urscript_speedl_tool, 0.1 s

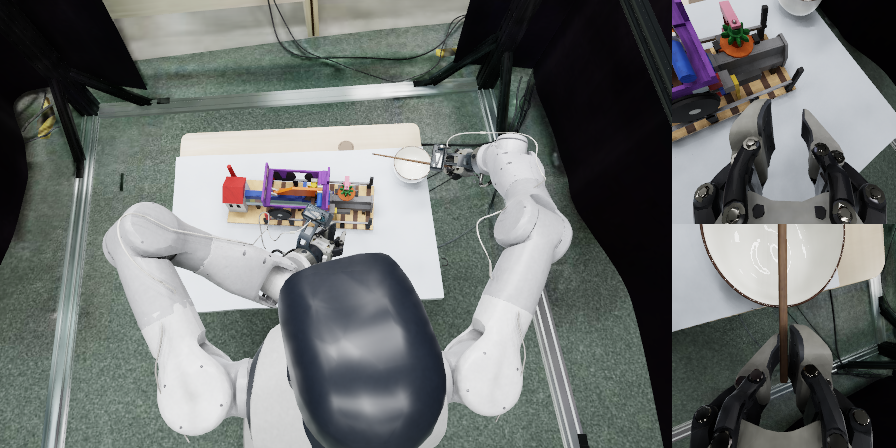R 323 1160 597, -47 82 32, 19 -26 95, 6. L 13 1078 361, 56 49 67, 83 -25 -50, 24. Camera 1235, 0 94 34, 100 0 0

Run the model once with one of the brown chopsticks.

speedl(in_tool([-0.009, 0.001, 0.013, 0.00, 0.00, 0.00]), a=5) # right
rq_move(255) # right
speedl(in_tool([0.000, 0.000, 0.000, 0.00, 0.00, 0.00]), a=5) # left
rq_move(207) # left
